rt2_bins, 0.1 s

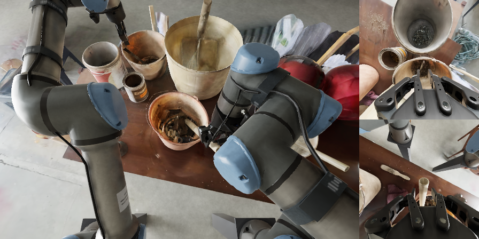R 319 -115 265, -22 9 -97, -25 96 15, 49. L 838 252 232, 2 -5 -100, 97 25 0, 26. Camera 151 1 790, 43 -1 -90, 0 -100 0

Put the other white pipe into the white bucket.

0 127 128 126 128 128 128 112 128 128 128 128 128 128 180
